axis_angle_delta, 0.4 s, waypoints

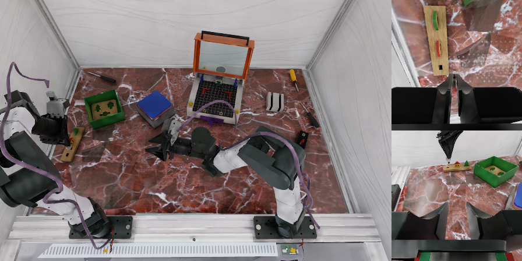R 248 149 136, 21 98 2, 98 -21 -1, 33. L 281 462 95, 37 -13 -92, -12 -99 9, 4. Camera -120 2 857, 51 -1 -86, 0 -100 1

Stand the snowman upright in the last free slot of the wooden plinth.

right rotation: -0.73 0.63 0.25 0.3; gripper: 3.4
left position: -0.4 2.8 -3.2; rotation: 0.96 0.19 0.21 6.9; gripper: 0.0
